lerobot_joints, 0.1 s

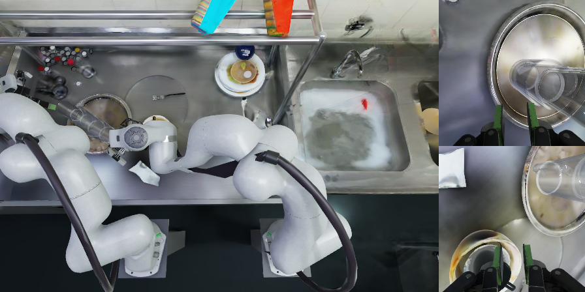R joints 26 38 34 -99 -55 153 -47, 415 345 163, 32 36 -87, 52 70 49, 28. L joints 22 55 42 -64 -55 91 83, 572 746 170, 18 -40 -90, -35 -88 32, 29. Camera 46 -38 1140, 32 1 -95, 0 -100 -1
{"right_j1.pos": 26.3, "right_j2.pos": 38.5, "right_j3.pos": 34.4, "right_j4.pos": -99.2, "right_j5.pos": -54.7, "right_j6.pos": 153.4, "right_j7.pos": -46.6, "right_grip.pos": 32, "left_j1.pos": 21.5, "left_j2.pos": 54.6, "left_j3.pos": 42.0, "left_j4.pos": -63.8, "left_j5.pos": -54.7, "left_j6.pos": 90.5, "left_j7.pos": 83.0, "left_grip.pos": 33}

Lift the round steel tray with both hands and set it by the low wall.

{"right_j1.pos": 31.1, "right_j2.pos": 49.4, "right_j3.pos": 34.1, "right_j4.pos": -85.0, "right_j5.pos": -54.9, "right_j6.pos": 148.9, "right_j7.pos": -55.8, "right_grip.pos": 32, "left_j1.pos": 24.0, "left_j2.pos": 59.3, "left_j3.pos": 39.9, "left_j4.pos": -58.1, "left_j5.pos": -56.5, "left_j6.pos": 91.9, "left_j7.pos": 81.1, "left_grip.pos": 34}
